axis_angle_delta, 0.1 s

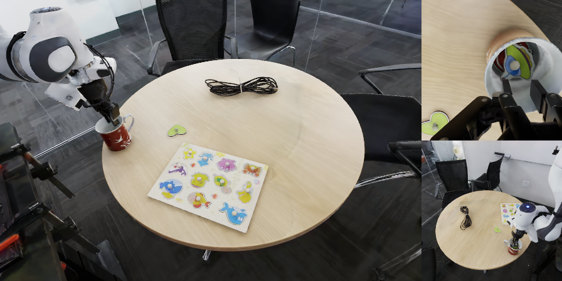R 434 192 98, 2 0 -100, -26 96 -1, 30. Camera 341 -493 589, 39 56 -73, 75 -65 -9

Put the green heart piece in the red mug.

position: 2.1 -2.2 3.4; rotation: -0.41 0.91 0.04 1.4; gripper: 3.0
